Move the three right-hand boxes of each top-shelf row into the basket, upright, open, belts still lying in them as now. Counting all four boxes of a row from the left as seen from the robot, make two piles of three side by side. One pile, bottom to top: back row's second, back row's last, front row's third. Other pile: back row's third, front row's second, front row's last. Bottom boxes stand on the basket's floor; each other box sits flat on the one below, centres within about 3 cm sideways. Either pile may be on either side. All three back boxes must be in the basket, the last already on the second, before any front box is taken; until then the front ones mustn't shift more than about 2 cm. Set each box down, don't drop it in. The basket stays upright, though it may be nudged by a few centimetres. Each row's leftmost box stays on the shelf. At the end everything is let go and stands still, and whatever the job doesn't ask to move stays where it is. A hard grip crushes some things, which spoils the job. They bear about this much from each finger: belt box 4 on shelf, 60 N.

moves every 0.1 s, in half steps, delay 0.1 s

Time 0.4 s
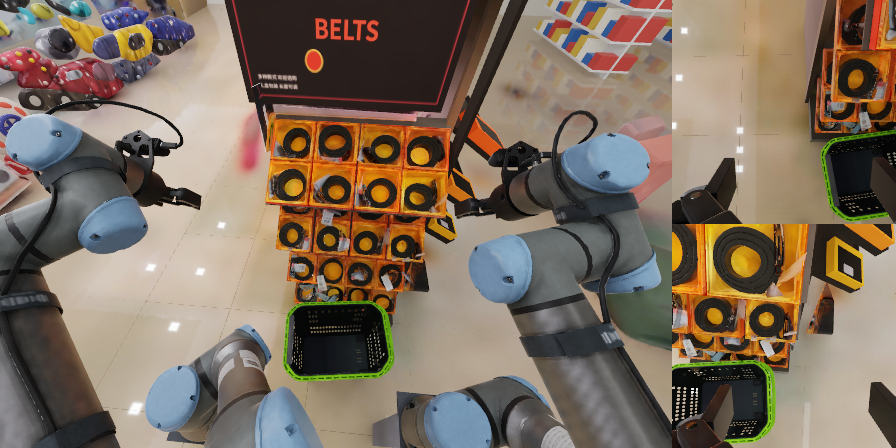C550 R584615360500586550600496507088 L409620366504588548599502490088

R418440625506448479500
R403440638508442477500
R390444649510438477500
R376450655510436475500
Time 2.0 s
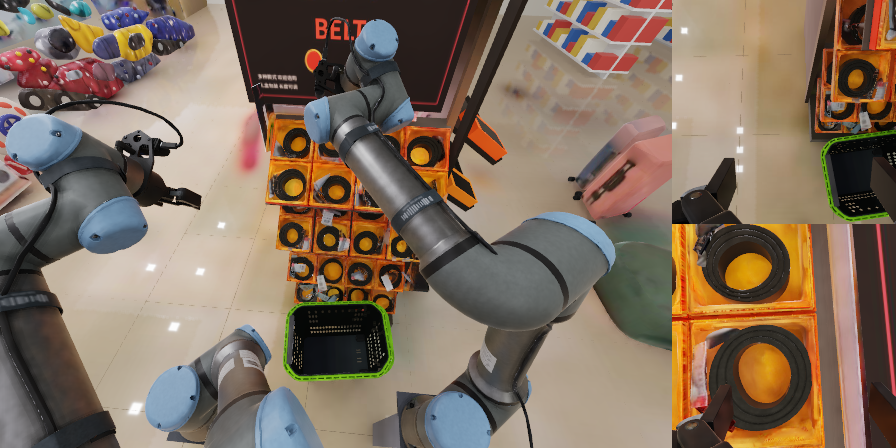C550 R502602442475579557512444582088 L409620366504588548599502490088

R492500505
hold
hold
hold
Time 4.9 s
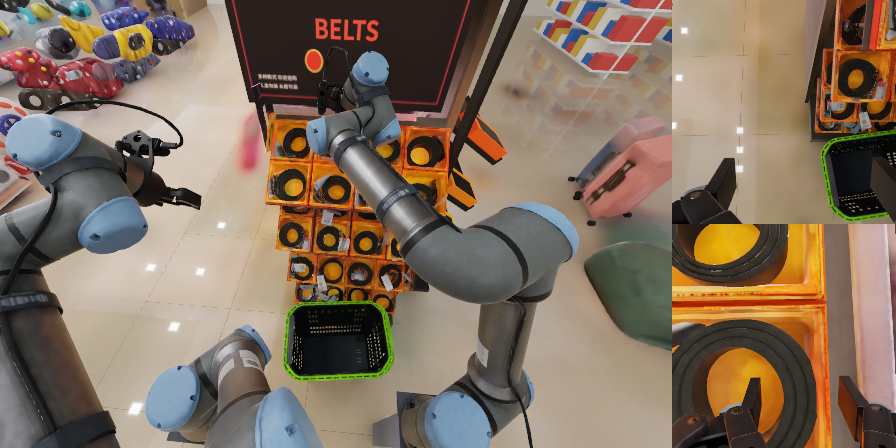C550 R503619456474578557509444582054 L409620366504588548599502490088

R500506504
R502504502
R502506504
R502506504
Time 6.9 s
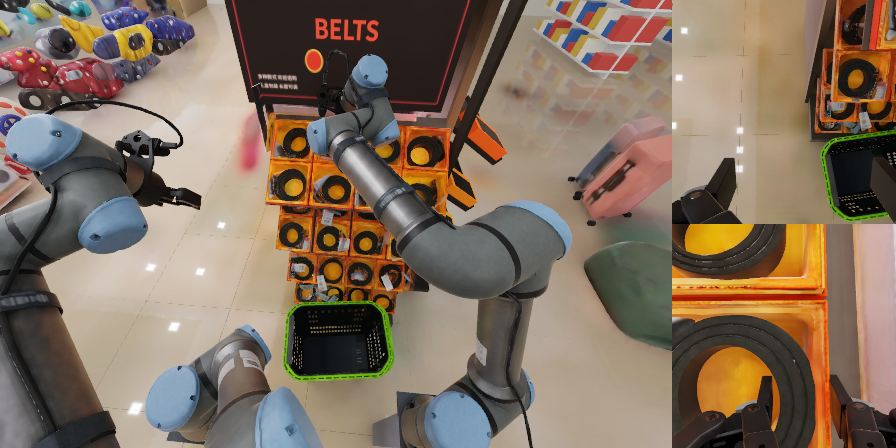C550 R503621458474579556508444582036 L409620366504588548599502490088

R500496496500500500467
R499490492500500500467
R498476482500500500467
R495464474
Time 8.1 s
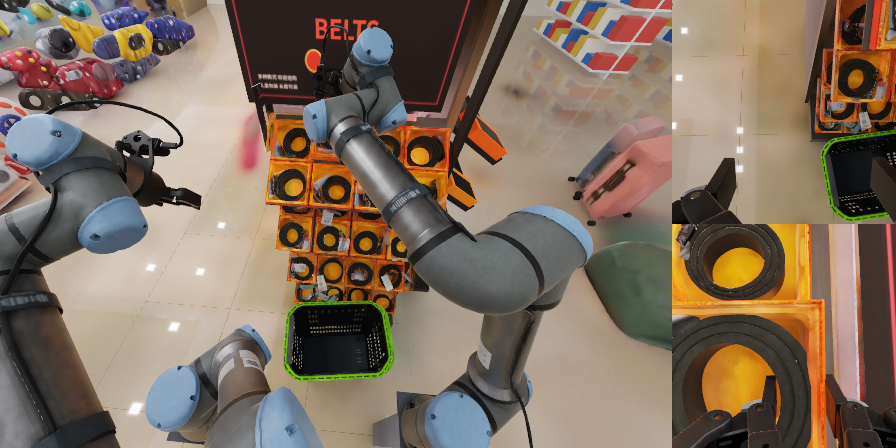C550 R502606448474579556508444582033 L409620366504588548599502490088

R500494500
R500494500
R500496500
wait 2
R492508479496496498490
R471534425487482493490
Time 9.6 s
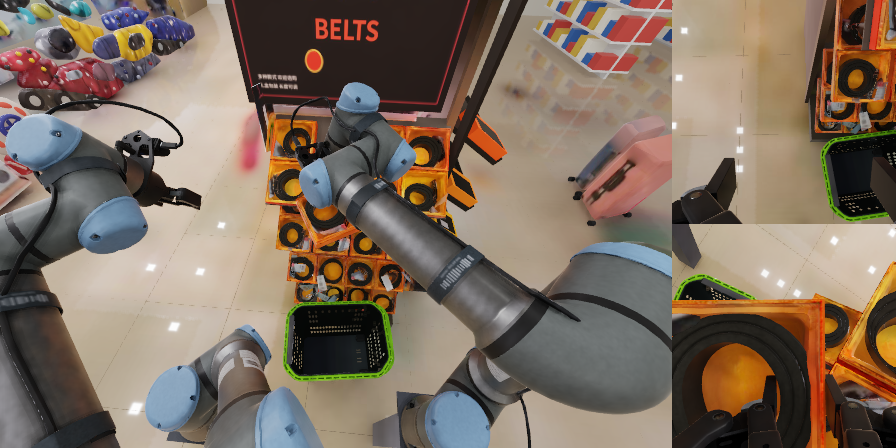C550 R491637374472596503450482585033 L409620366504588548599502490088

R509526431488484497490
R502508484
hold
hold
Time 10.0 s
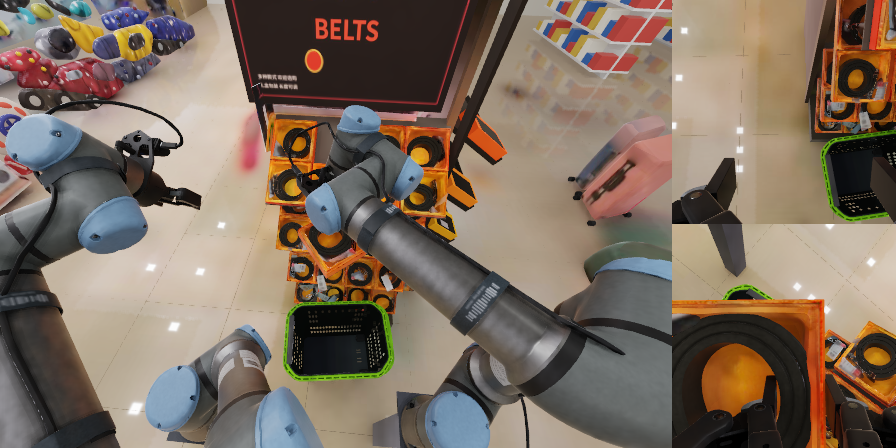C550 R493640366473596496444487582033 L409620366504588548599502490088

hold
R490528503500496498490
R467598509495484494490
R443696510491466489490
R433788494485450487490
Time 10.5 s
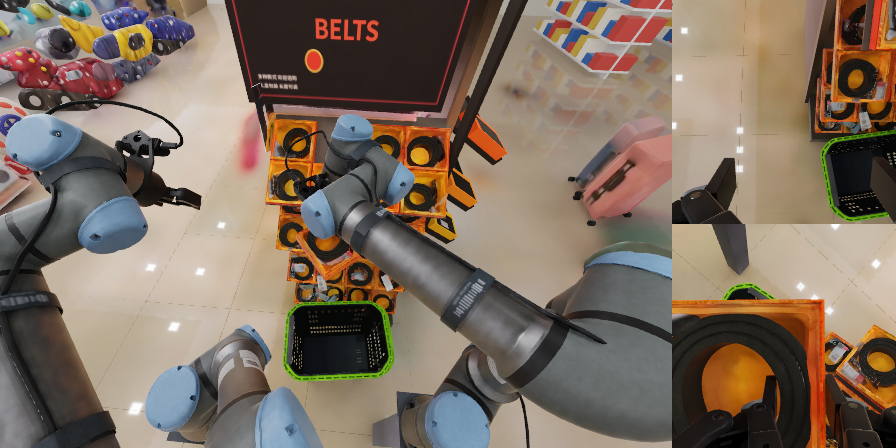C550 R488656367476597492436491577033 L409620366504588548599502490088

R457708488489464491490
R472732465487460491490
R490766437483452490490
R496738440485458491490
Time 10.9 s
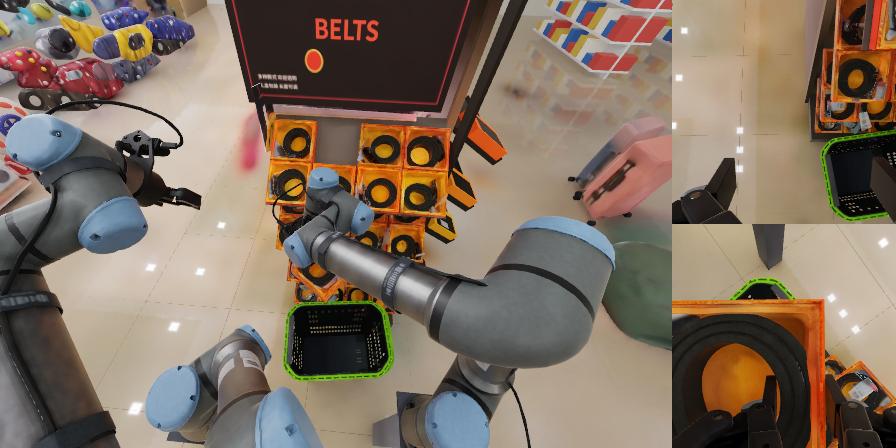C550 R481703361487597478417502556033 L409620366504588548599502490088

R517714424483460494490
R534700414485460495490
R553734388479454492490
R543640423487470495490
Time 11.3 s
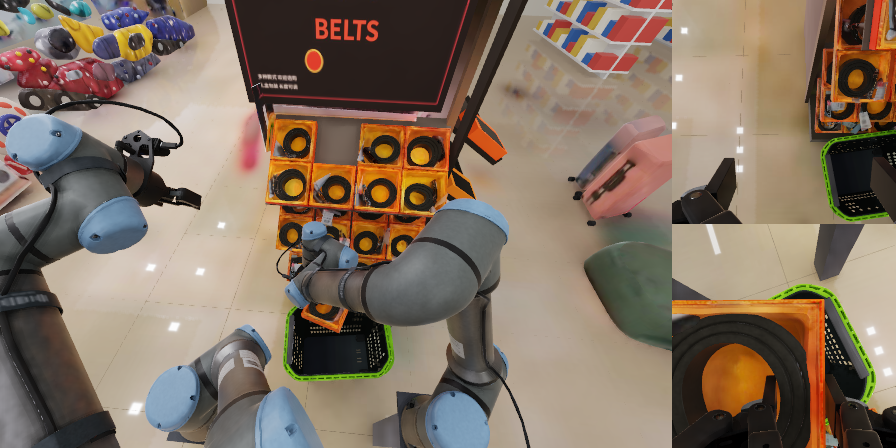C550 R485738348497594467407509535033 L409620366504588548599502490088

R523560464494488499490
R505516489
hold
hold
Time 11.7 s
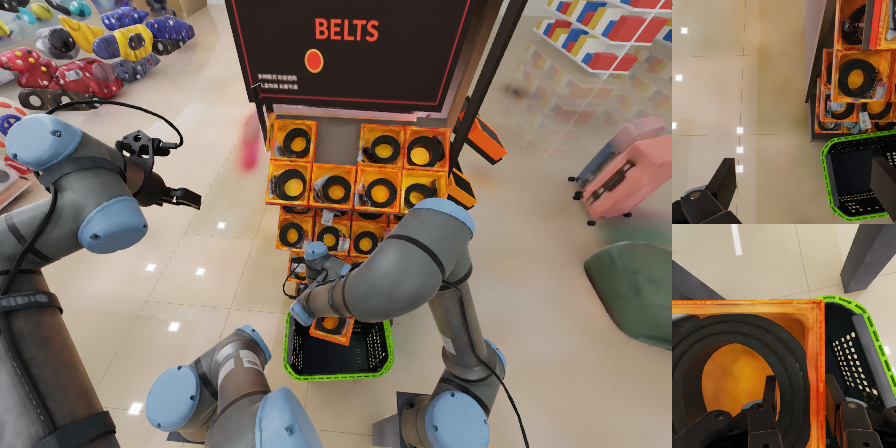C550 R489750341501593464404511526033 L409620366504588548599502490088

hold
R498510502500498500490
R491532511500492500490
R480568524500486502490
R473608535500480504490
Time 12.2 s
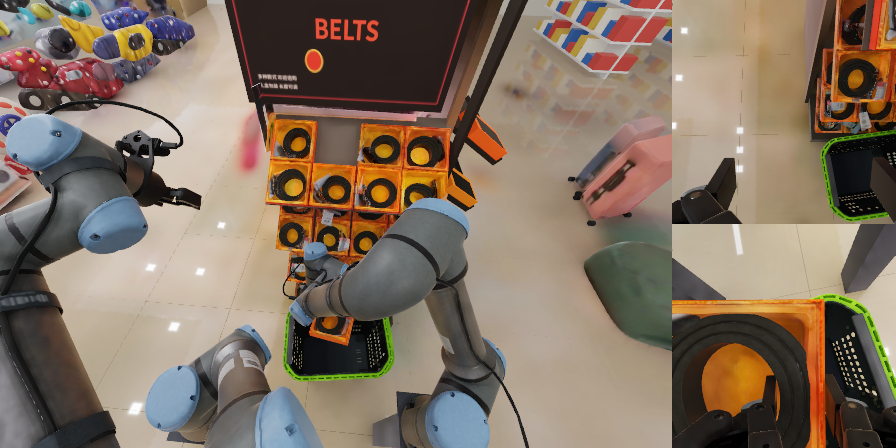C550 R487755343502593463403511522033 L409620366504588548599502490088

R472644539500474504490
R478676538502468504490
R485704534502464504490
R498726522501462506490
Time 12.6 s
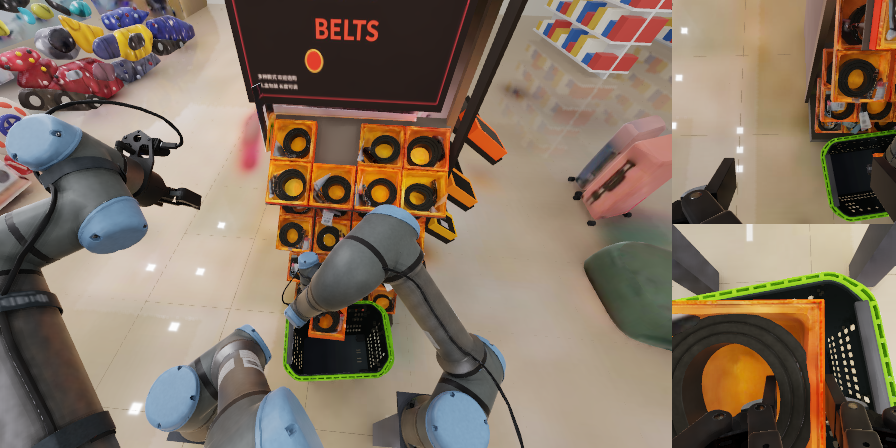C550 R483785350506594465400508504033 L409620366504588548599502490088

R513740511500462504490
R532742497500462504490
R549736483500464504490
R558720472498466504490
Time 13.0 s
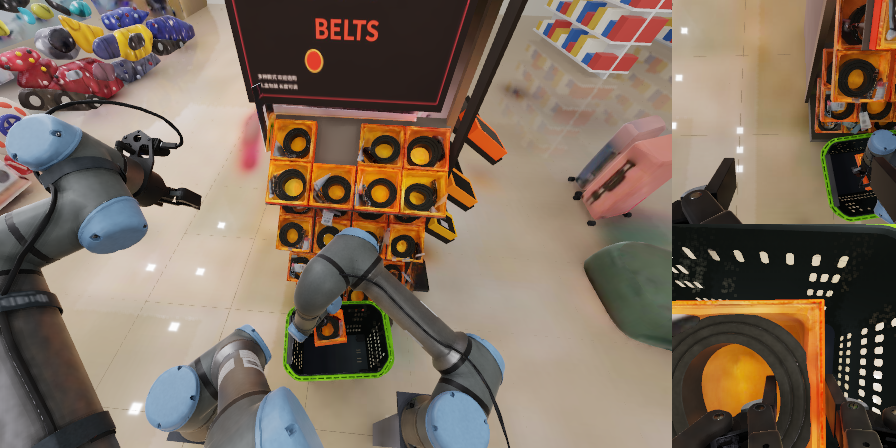C550 R486823351511594467402505483033 L409620366504588548599502490088

R563694466498470504490
R561660466498474502490
R553620469498480502490
R536576478500488500490
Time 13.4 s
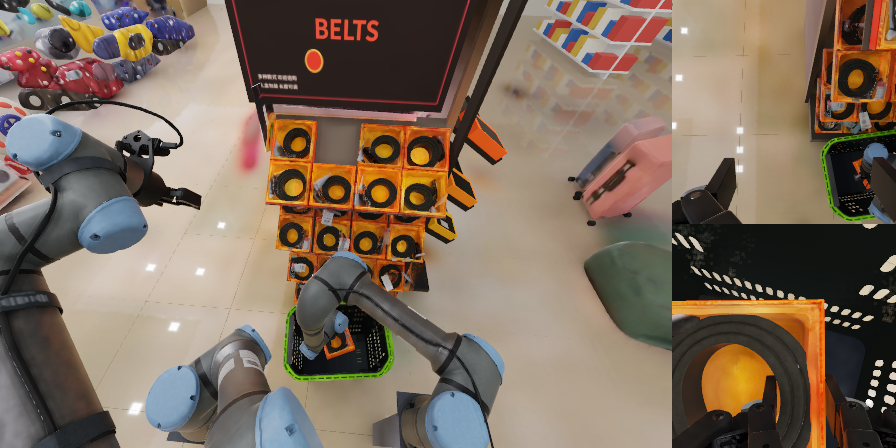C550 R498859344515594468407503464033 L409620366504588548599502490088

R517534490
R506508497
hold
hold
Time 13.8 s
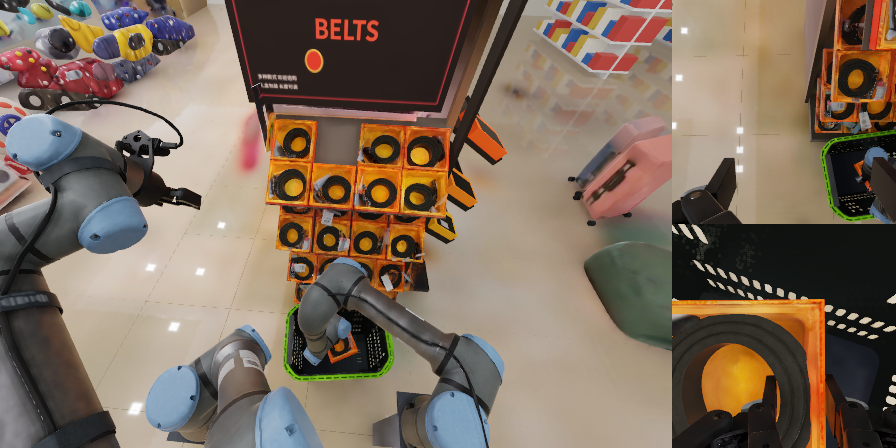C550 R500864343515594469407503462033 L409620366504588548599502490088

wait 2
R498506502
R497528508500504500490
R493558515500508500490
R494588519500514500490
R496610520500516502490
R500626520500518502490
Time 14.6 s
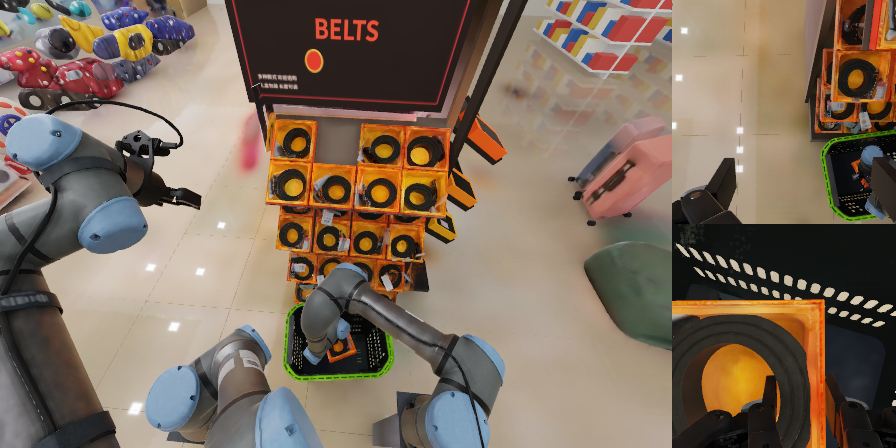C550 R498877346513594468405502468033 L409620366504588548599502490088

R508636517500520502490
R513638511500522500490
R522634504498524500490
R526624497498522500490
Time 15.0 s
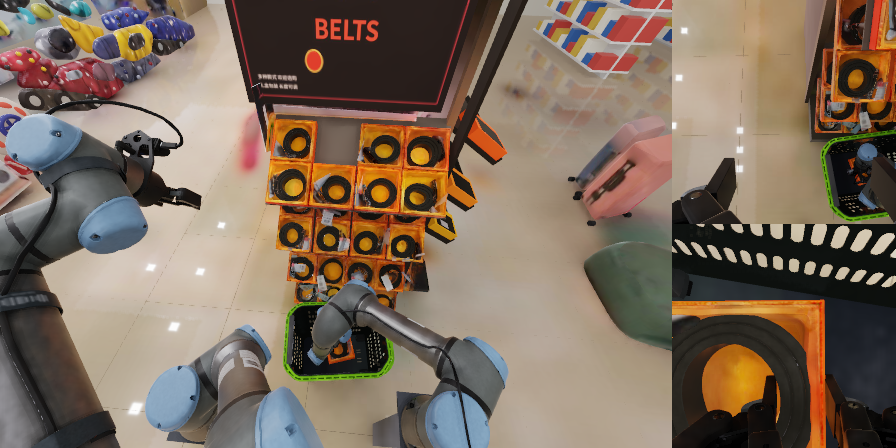C550 R500902349508594467402502481033 L409620366504588548599502490088

R531610493498520502490
R533594487500518502490
R531576485500516502490
R525556486500512500490
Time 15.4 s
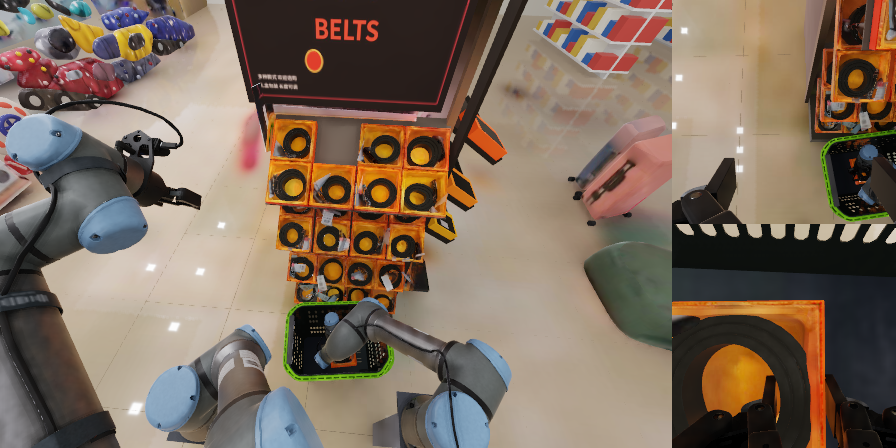C550 R505920347503594467400500493033 L409620366504588548599502490088

R515534490500508500490
R508514495
R504504498
hold
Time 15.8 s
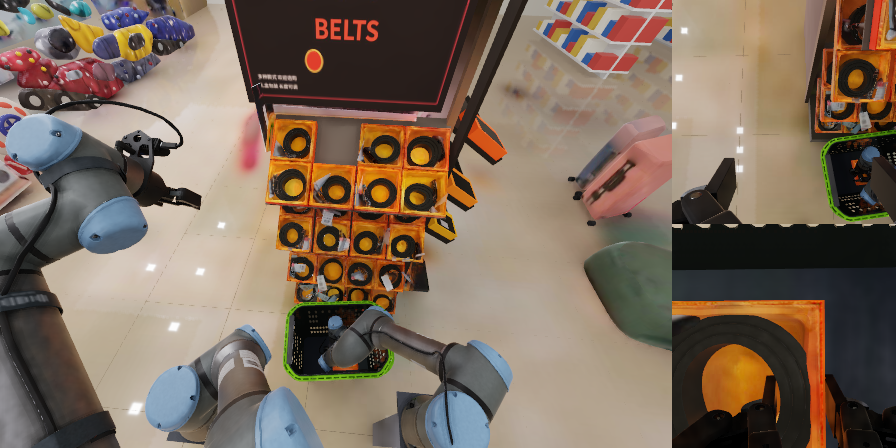C550 R507924346502594467400500496033 L409620366504588548599502490088

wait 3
R500502500
R500504500
R500506500
R500506500
R500506500
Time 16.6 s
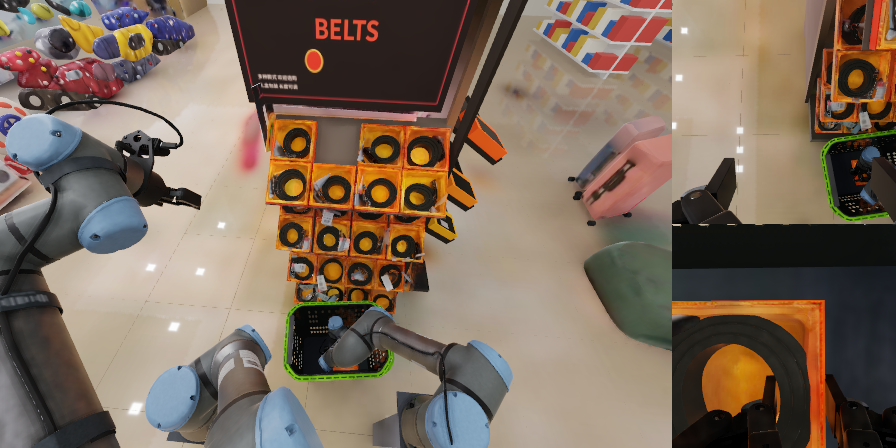C550 R507925346501594467400500496033 L409620366504588548599502490088

R500506500
R502506500
R500506500
R500506498
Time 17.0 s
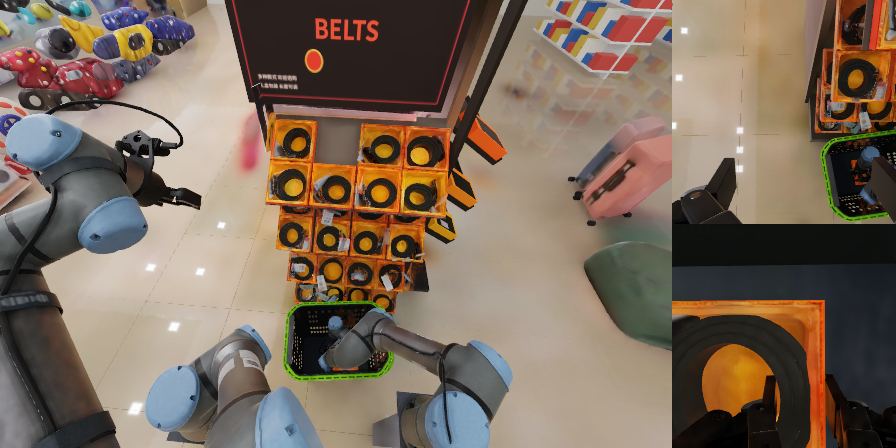C550 R507926347501594467400500496033 L409620366504588548599502490088

R500506498
R502506498
R502506498
R500506500
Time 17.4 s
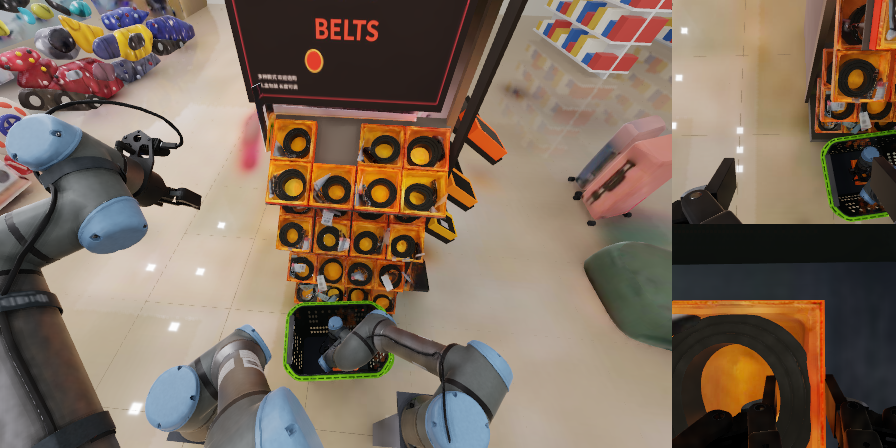C550 R507927346501594467400500496033 L409620366504588548599502490088

R500506500
R500506500
R502506498
R502506498
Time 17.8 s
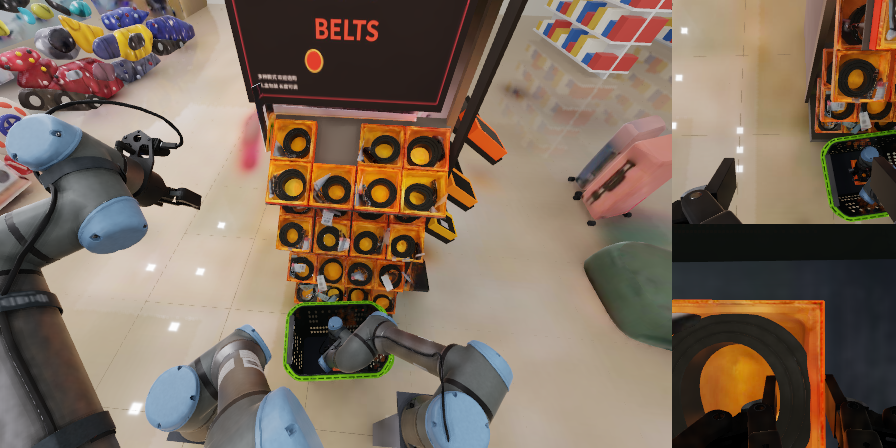C550 R507928347501594467400500496033 L409620366504588548599502490088

R502506498
R502506498
R502506498
R502504498
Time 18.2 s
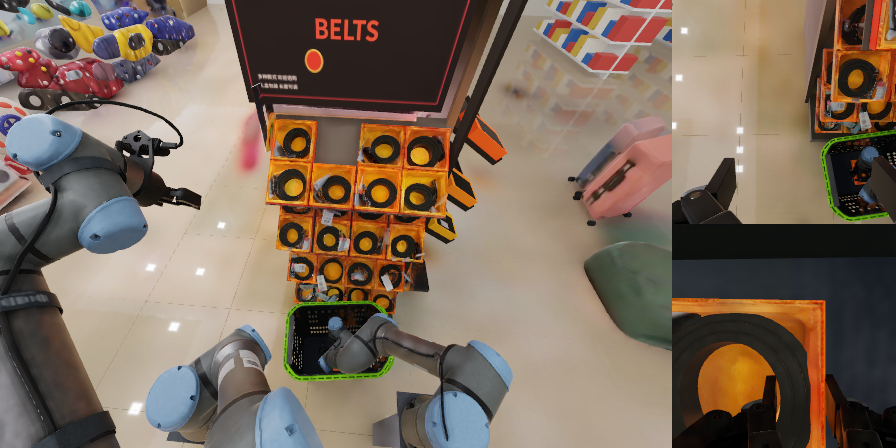C550 R507929347501594467400500496033 L409620366504588548599502490088

R500500500
hold
hold
hold
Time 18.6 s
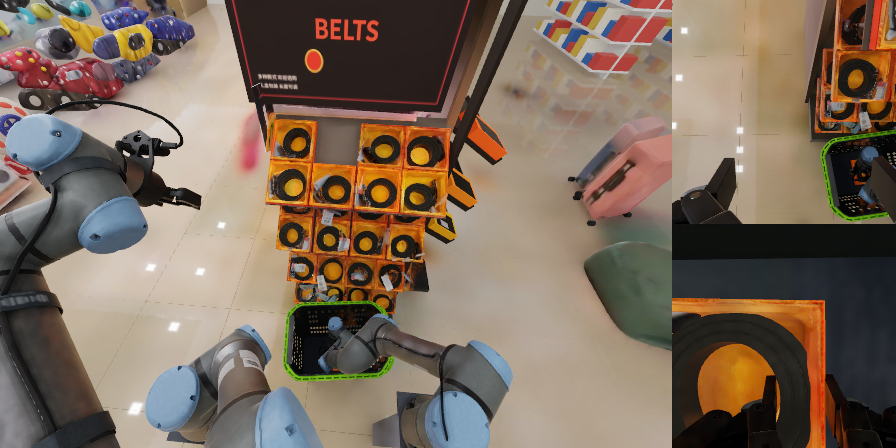C550 R507929347501594467400500496033 L409620366504588548599502490088

hold
R500498500500500500514
R500498500500500500513
R500496500500500500513
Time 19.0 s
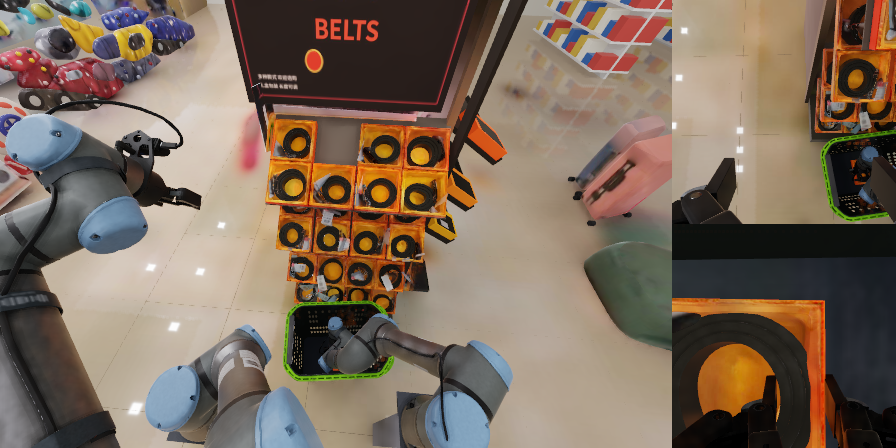C550 R507929347501594467400500496037 L409620366504588548599502490088

R500496500500500500509
R500496502
R496496504
R496494504
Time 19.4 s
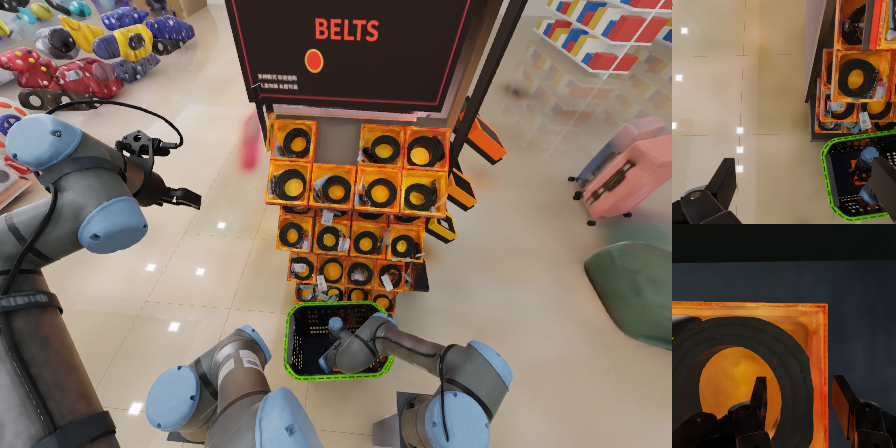C550 R508928346502594466400500496046 L409620366504588548599502490088

R498492502
R498484502
R496476502
R496456502
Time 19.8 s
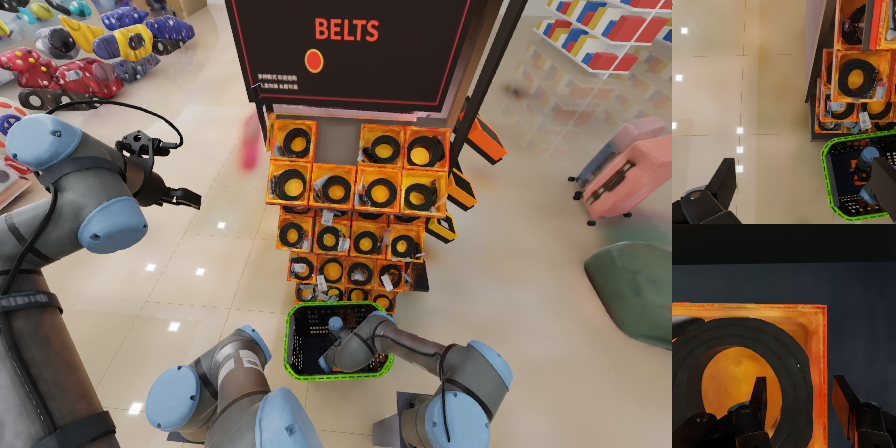C550 R508926346502594466400500496046 L409620366504588548599502490088

R496440502
R496404502
R496380504
R496364504
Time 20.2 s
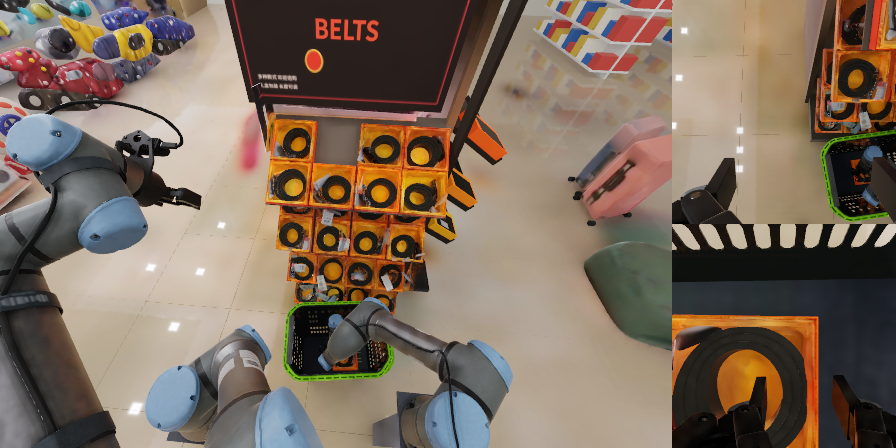C550 R508911346502594466400500496046 L409620366504588548599502490088

R496364504
R500364504
R501364506
R503364508
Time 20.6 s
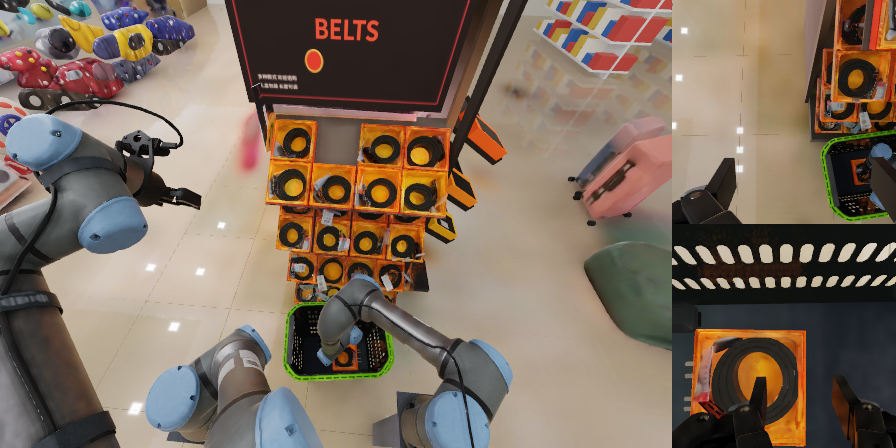C550 R508890346502594466400500496046 L409620366504588548599502490088

R503364506
R505364506
R505364508
R507364509
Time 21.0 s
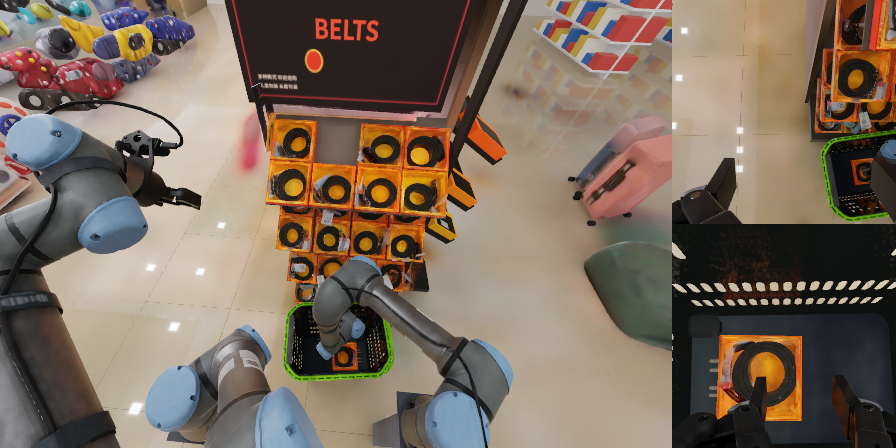C550 R508866347502594466400500496046 L409620366504588548599502490088

R507364509
R507364507
R509364507
R509364507
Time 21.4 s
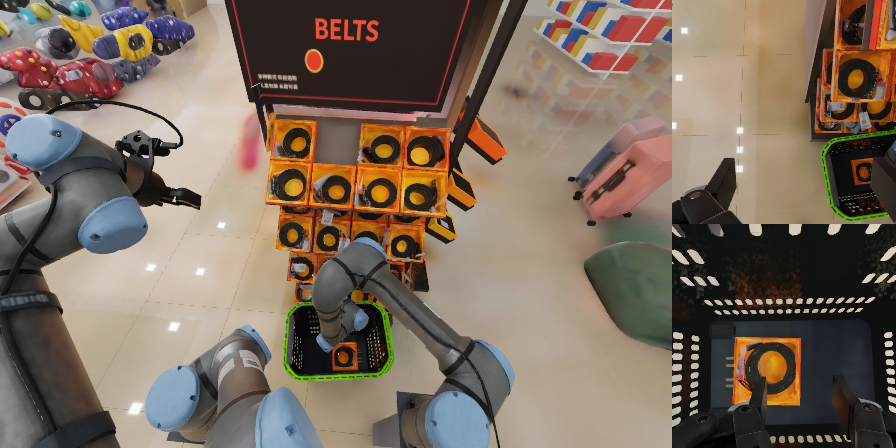C550 R510838348501594466400500496046 L409620366504588548599502490088

R511364507
R509364507
R511364507
R509380507
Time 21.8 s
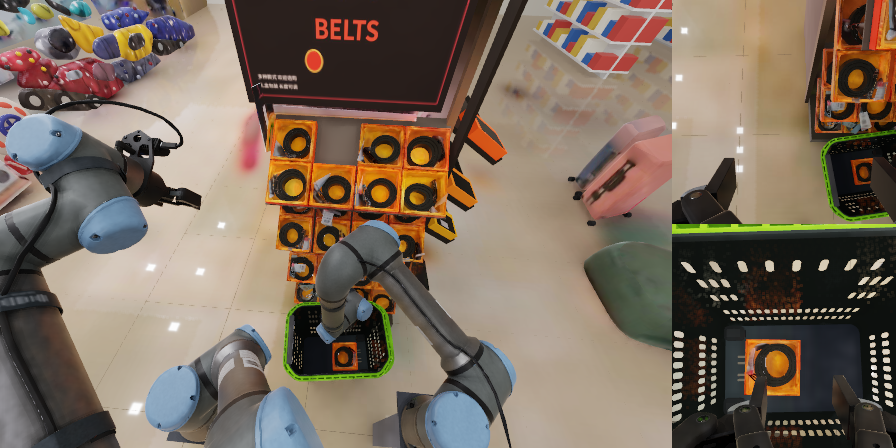C550 R511817349501594466400500496046 L409620366504588548599502490088

R509396505
R504426504
R504442504
R502470502
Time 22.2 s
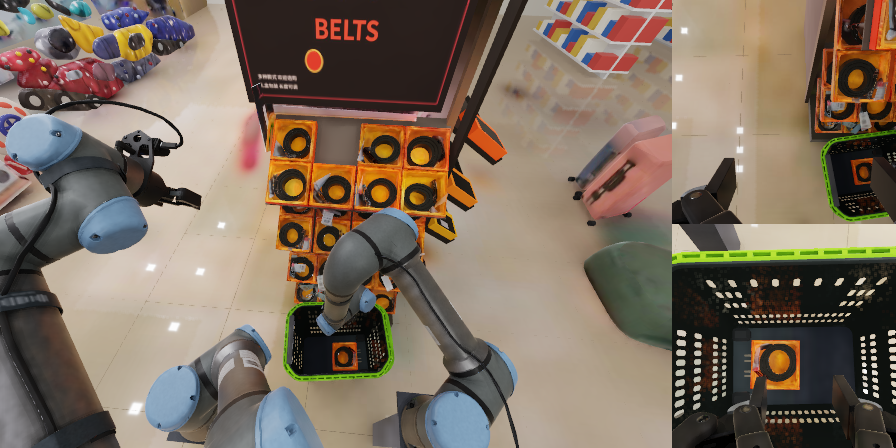C550 R513800350501594466400500496046 L409620366504588548599502490088

R502486502
hold
hold
R506470499502496498478
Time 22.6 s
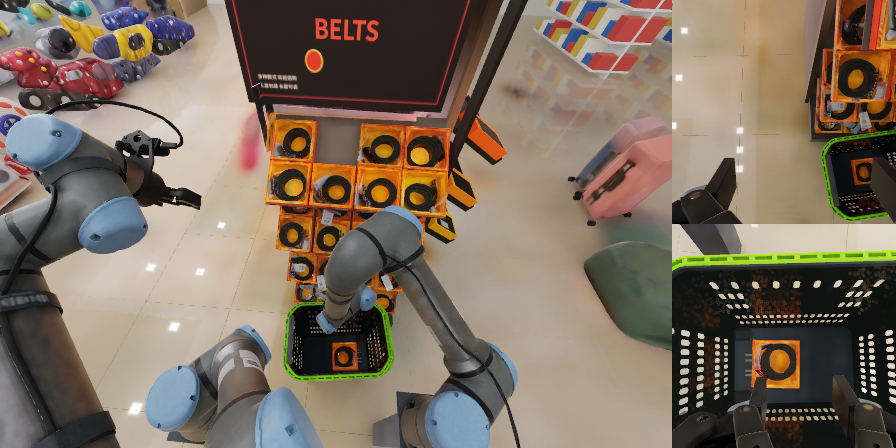C550 R513797350501594466400500496046 L409620366504588548599502490088

R508440499504492498478
R514398501506486495479
R516380500506482495494
R518366502507480493500
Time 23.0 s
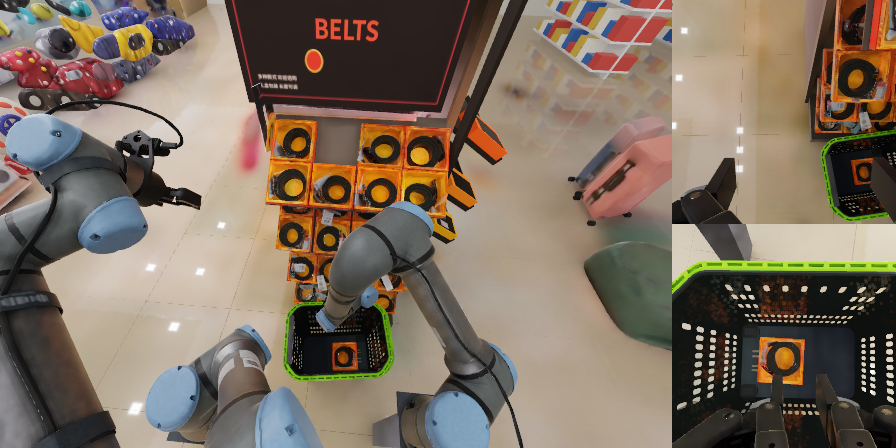C550 R515782350506595469401503489024 L409620366504588548599502490088

R518366500507478493500
R518366500507478493500
R518368500507476493500
R518368502509478493500
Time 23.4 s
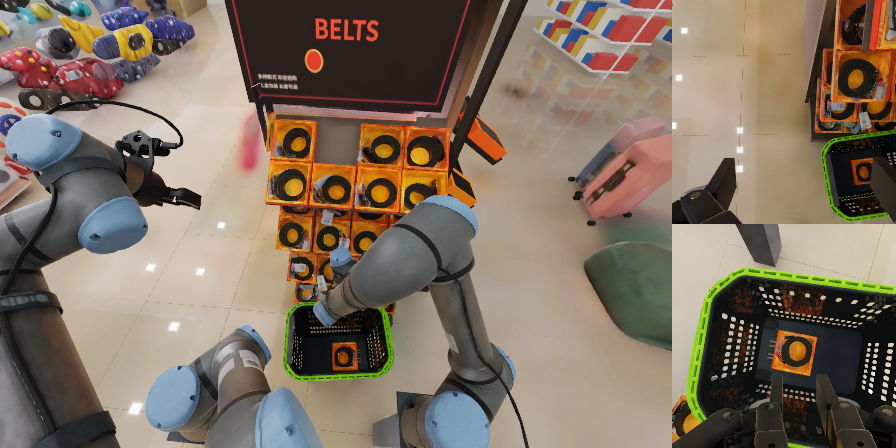C550 R518761350513596474403507478024 L409620366504588548599502490088

R520368502509476493500
R520366500509476493500
R520368500507474491500
R518368500509476491500
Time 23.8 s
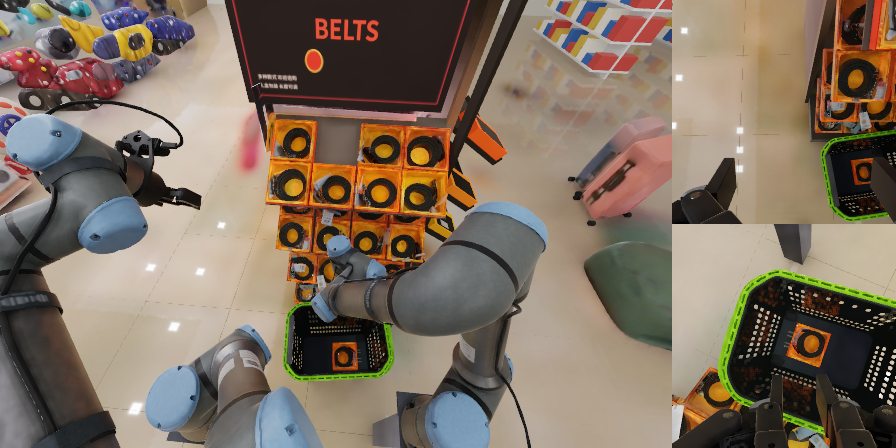C550 R522737350521596482408513464024 L409620366504588548599502490088

R518368502509474491500
R516366502509474493500
R516366502509474493500
R517366504509474493500
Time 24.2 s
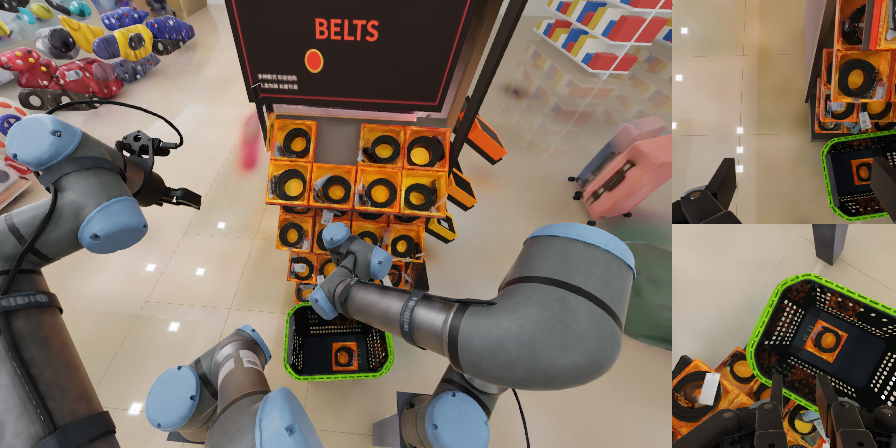C550 R526709351529595492417521449024 L409620366504588548599502490088

R519366506509474491500
R520368516509474491500
R518370524509474491500
R518374540509472493500
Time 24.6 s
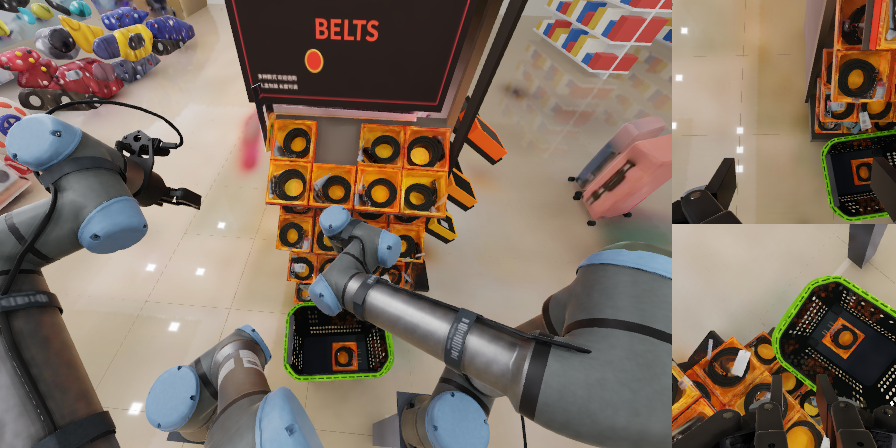C550 R529688353534594502426528439024 L409620366504588548599502490088

R517376551509472491500
R519384567509474491500
R517388575509474491500
R517400589509474493500
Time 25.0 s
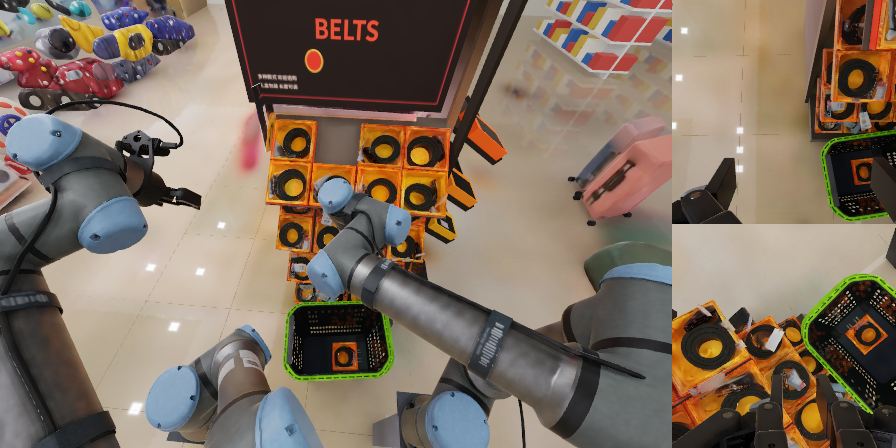C550 R533664364538591515441536428024 L409620366504588548599502490088

R515408595509474491500
R516420605509476491500
R515424609509476491500
R513430615507476493500
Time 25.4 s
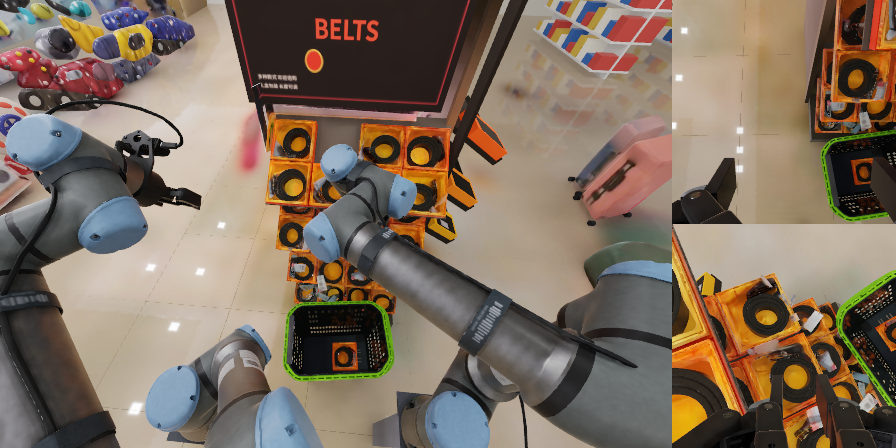C550 R535649380539588525453543423024 L409620366504588548599502490088

R511430615507476493500
R513430617507476491500
R513430615509476491500
R513430615507478491500
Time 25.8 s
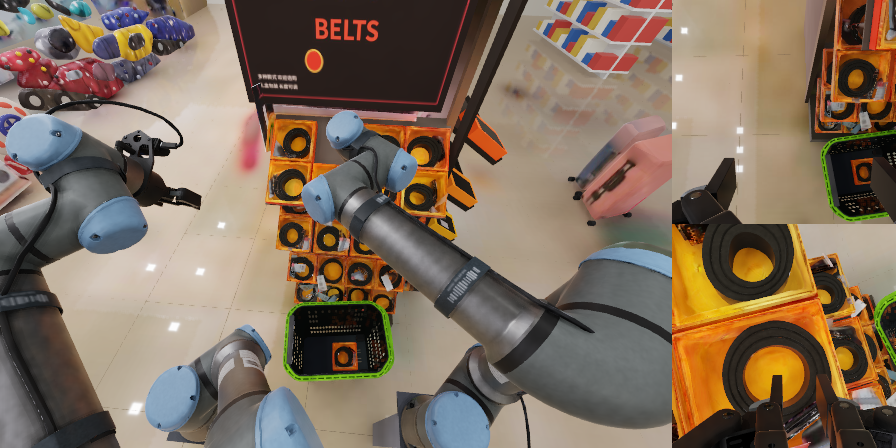C550 R538635403539584537470549419024 L409620366504588548599502490088

R511432615507478493500
R511432615507480493500
R513432615507480493500
R513430615507482493500
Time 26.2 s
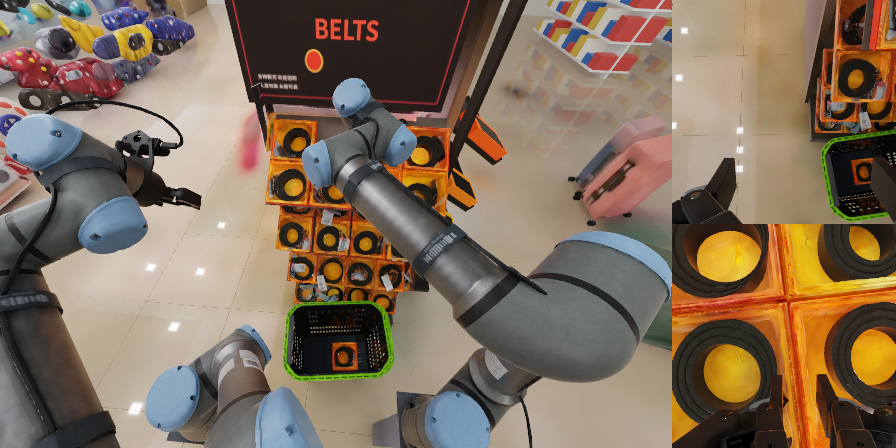C550 R540622424537581546483554418024 L409620366504588548599502490088

R513430615506482495500
R510442600504490498500
R508452584
R505470556
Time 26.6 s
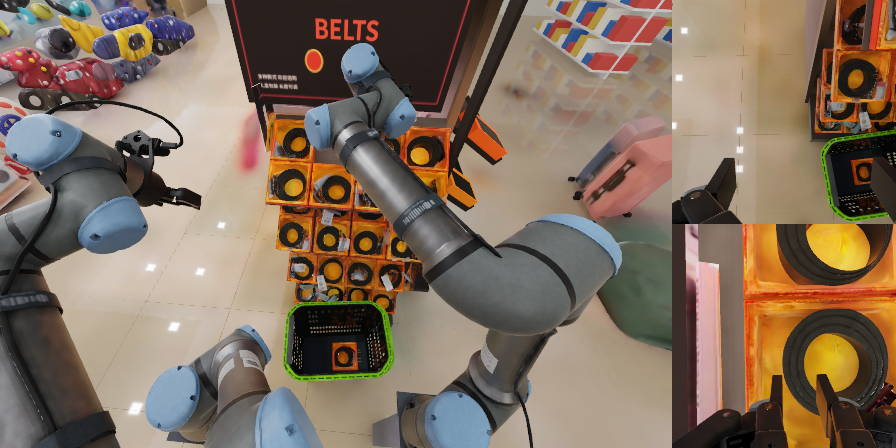C550 R542611443535579551490557418024 L409620366504588548599502490088

R506478540
R502494518
R501498508
hold
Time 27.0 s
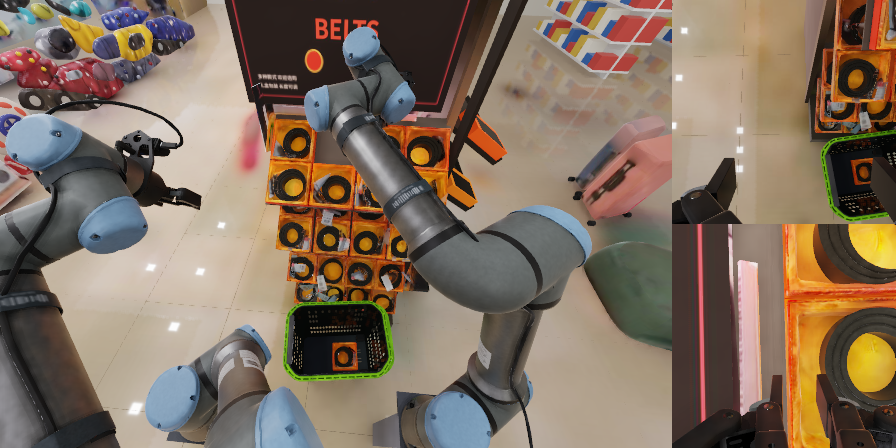C550 R543608448535579551490557418024 L409620366504588548599502490088

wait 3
R499510508
R500516516
R500520520500498498500
R502518520
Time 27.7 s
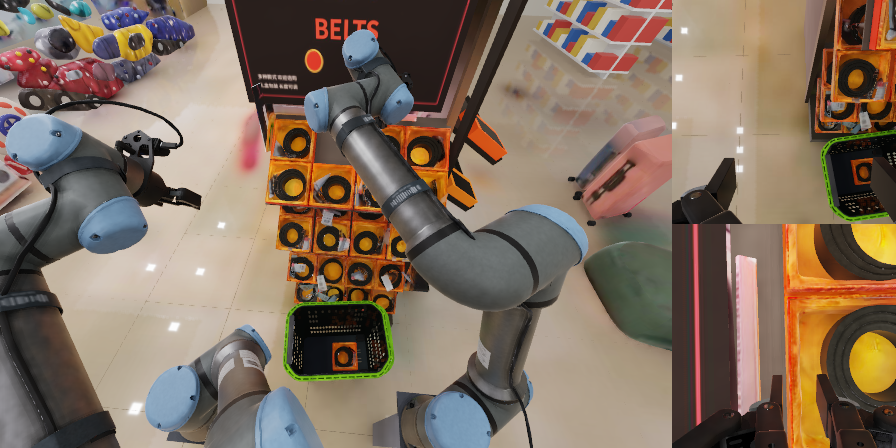C550 R543610450535579550490557418024 L409620366504588548599502490088

R502516516
R503512512
R501510510
R501512510
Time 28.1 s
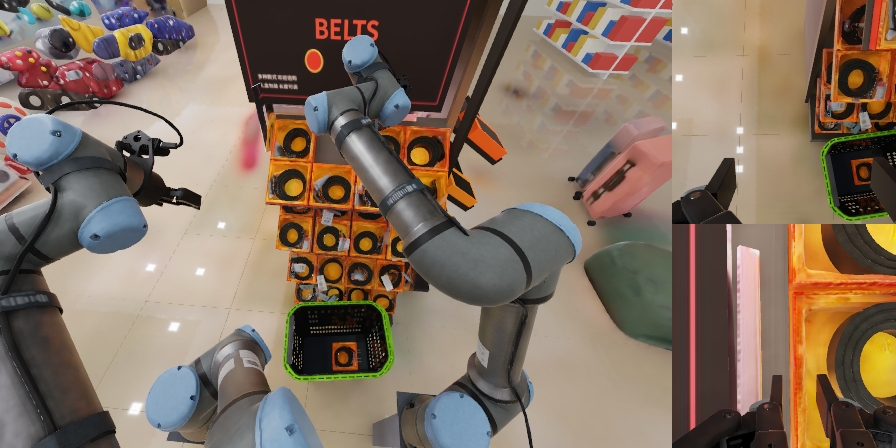C550 R543612452536579551491557418024 L409620366504588548599502490088

R501514510
R501510506
R501510506
R499510506
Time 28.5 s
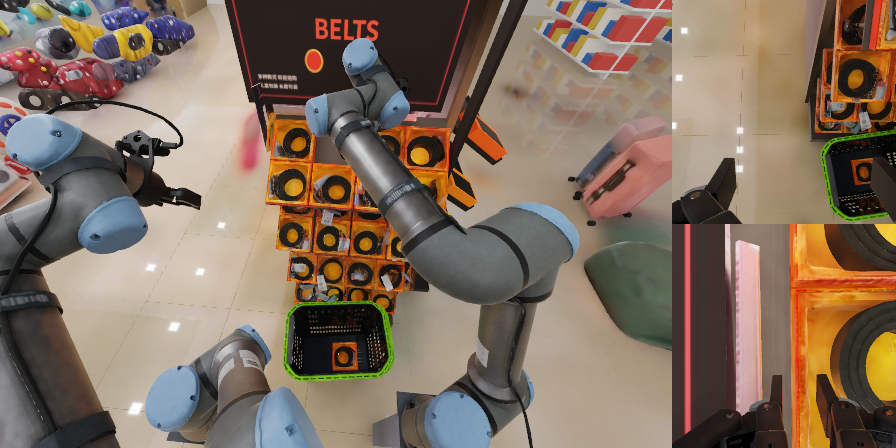C550 R543614453536579551491557418024 L409620366504588548599502490088

R501512508
R501510506
R501510506
R500508504
